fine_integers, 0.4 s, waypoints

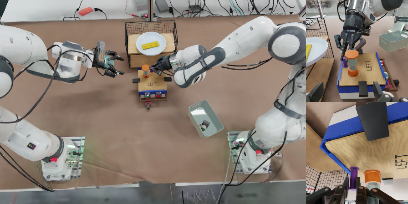R 445 3 135, 22 68 -70, -95 30 -1, 14. L 412 164 203, 3 -88 -47, -100 -2 -2, 83. Camera -185 17 1055, 40 -1 -91, -4 -100 -1
44462,320,13490,-14354,19575,5990,1372,41192,16418,20309,15734,-15671,9659,8340

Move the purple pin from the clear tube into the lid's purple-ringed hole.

44455,353,12983,-14381,19564,6009,27,41171,16438,20292,15723,-15683,9669,8313
